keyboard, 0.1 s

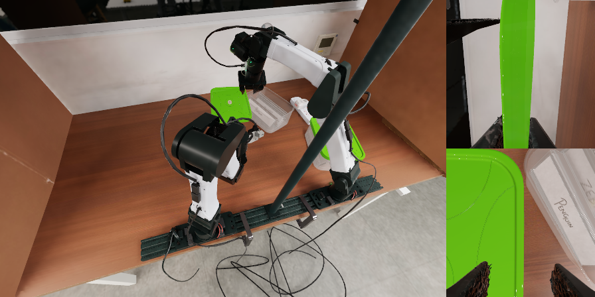R 108 459 665, -2 93 36, 100 0 7, 44. L 36 498 525, -7 1 100, 0 100 -1, 14. Camera 667, 0 79 61, 100 0 0

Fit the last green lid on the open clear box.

R> f3 s1 L> x14
